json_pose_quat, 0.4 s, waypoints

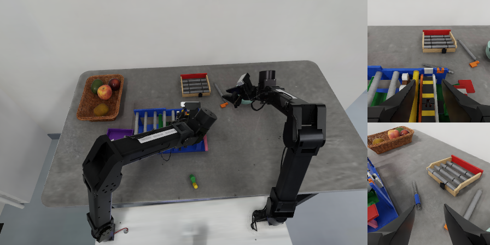R 499 -214 142, 48 73 -48, 80 -59 -10, 40. L 380 -36 176, 87 -2 -50, -3 -100 -1, 35. Camera -134 23 865, 57 -4 -82, -8 -100 -1
{"right": {"position": [0.499, -0.214, 0.142], "rotation": [0.266, -0.779, -0.366, -0.434], "gripper": 0.040}, "left": {"position": [0.380, -0.036, 0.176], "rotation": [0.002, 0.865, -0.013, 0.501], "gripper": 0.035}}

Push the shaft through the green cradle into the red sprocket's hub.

{"right": {"position": [0.504, -0.176, 0.095], "rotation": [0.318, -0.712, -0.430, -0.455]}, "left": {"gripper": 0.034}}
